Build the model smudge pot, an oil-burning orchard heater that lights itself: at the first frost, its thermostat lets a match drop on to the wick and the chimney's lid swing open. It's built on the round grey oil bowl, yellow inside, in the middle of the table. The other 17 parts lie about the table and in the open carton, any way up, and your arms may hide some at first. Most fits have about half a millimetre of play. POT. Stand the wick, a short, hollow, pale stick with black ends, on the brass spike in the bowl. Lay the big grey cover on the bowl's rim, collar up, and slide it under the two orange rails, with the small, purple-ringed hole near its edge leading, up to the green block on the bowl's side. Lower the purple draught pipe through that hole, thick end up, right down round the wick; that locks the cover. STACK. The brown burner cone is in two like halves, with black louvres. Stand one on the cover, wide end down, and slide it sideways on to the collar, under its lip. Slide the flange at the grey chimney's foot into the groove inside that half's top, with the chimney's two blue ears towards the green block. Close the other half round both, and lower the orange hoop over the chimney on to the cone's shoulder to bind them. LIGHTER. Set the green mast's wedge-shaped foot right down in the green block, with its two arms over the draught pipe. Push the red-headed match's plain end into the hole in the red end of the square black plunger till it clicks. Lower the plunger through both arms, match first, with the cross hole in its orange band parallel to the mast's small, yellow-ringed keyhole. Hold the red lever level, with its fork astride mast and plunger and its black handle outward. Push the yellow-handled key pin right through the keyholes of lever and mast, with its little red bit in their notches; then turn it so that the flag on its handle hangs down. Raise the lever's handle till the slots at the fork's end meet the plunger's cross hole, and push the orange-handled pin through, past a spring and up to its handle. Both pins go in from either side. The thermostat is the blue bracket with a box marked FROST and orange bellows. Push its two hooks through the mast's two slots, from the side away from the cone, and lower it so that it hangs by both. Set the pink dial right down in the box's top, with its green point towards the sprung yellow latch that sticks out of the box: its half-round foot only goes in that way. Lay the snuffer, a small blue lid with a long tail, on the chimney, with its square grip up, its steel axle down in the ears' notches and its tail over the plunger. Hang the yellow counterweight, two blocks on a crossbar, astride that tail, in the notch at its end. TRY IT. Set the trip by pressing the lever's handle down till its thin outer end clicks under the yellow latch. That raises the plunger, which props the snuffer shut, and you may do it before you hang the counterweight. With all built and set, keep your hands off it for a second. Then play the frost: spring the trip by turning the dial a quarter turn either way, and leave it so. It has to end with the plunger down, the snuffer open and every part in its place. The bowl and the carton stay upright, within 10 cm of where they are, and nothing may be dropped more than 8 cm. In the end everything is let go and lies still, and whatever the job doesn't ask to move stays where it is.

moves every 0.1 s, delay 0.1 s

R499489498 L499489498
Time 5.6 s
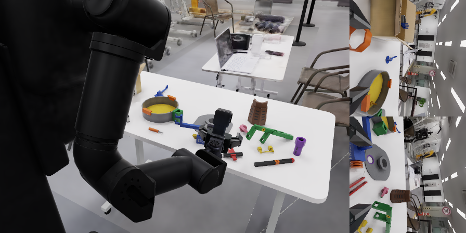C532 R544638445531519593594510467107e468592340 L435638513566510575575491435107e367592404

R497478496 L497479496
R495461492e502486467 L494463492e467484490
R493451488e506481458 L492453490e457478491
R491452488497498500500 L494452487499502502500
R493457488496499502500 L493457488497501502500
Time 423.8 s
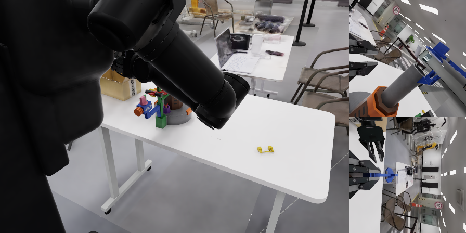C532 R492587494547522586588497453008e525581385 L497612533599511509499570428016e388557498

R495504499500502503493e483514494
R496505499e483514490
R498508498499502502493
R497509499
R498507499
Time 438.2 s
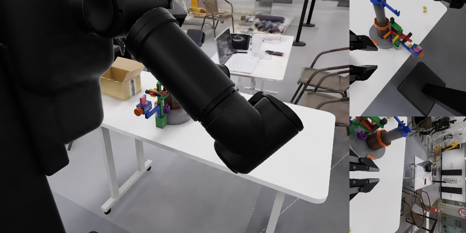C532 R526595461537544582592498460016e532568335 L450590495523595477403522491032e355517496

L519512486505511504500
L524515485507513504500
L520512486505511503500
L519512487505511503500
L525514486507513504500
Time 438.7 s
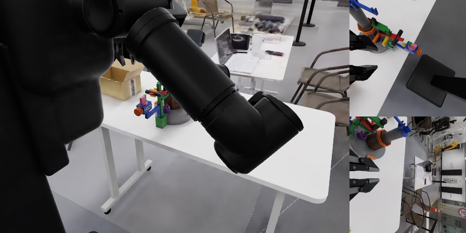C532 R526595461537544582592498460016e532568335 L458595490515597483402517510032e370513502

L520511487505510503500
L520511487505511503500
L524514486507513504500
L520511486505511504500
L519512487505510504500
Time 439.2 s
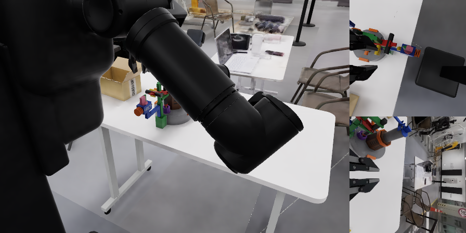C532 R526595461537544582592498460016e532568335 L470601483506600492406508532032e391512504

L521513488506512503500
L519512486505511503500
L514512491504508503500
L511512493503506502500
L508512493502505502500
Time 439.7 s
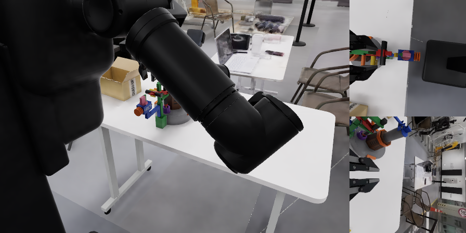C532 R526595461537544582592498460016e532568335 L478606479502600500411502546032e404512503

L506510494502504502500
L505509496502503502500
L502506498
L500506499
L500508499500501501500
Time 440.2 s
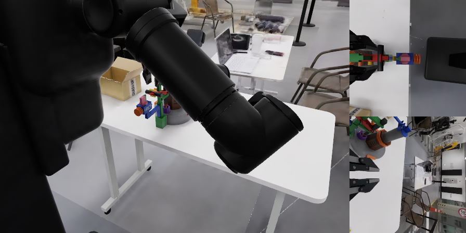C532 R526595461537544582592498460016e532568335 L480609477501600502413500550032e409514502

L500510499
L500510498
L500507498
L500504499
L500502500
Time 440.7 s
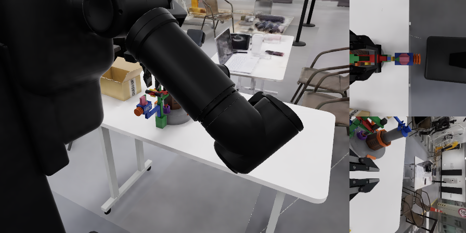C532 R526595461537544582592498460016e532568335 L481612477500600502414499550032e411515502

L499502500
L499502499
L499502499
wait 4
L500504501
L500508502500499499500
L499511501
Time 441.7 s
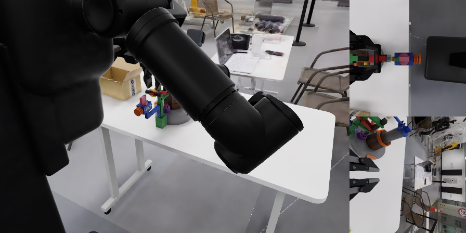C532 R526595461537544582592498460016e532568335 L481613477501600502413500550032e411516502

L499512500
L499511499
L499510499
L498511499
L498512500
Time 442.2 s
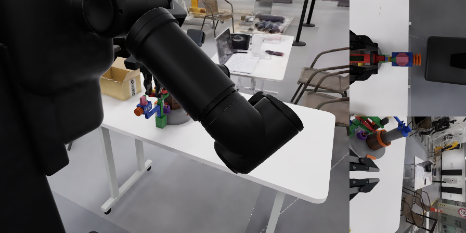C532 R526595461537544582592498460016e532568335 L480619477501600502413500550032e412519502

L499512501
L500511502
L500509502
L500508502
L500507502
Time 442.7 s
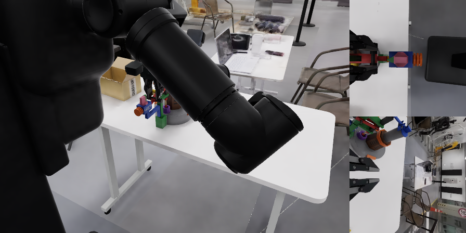C532 R526595461537544582592498460016e532568335 L481623477501600502413500550032e413521502

L500506502
L500503502
L499502501
L498498500
L497494498
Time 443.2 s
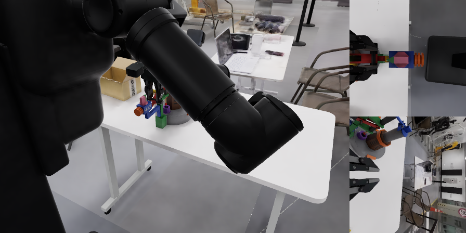C532 R526595461537544582592498460016e532568335 L481624477501600502413500550032e413521501

L497486498
L499479499
L502473502
L502470503
L502480503
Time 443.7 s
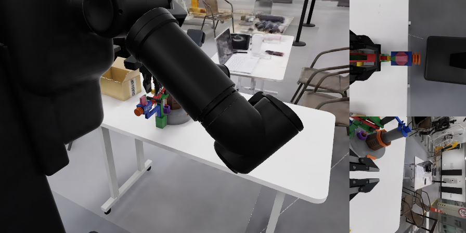C532 R526595461537544582592498460016e532568335 L480615477500600501413499550032e411518502

L502491502
L500498500
L500498500
L500498500
hold
hold
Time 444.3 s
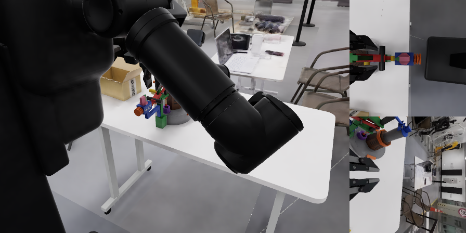C532 R526595461537544582592498460016e532567335 L481613477501600502413500550032e410516502

hold
hold
R509508496498498500540 L500494500
R517515492497496501540 L500488500
R525521488496495500540 L499485500499497499500
R527524487495494500526 L498487500498495498500
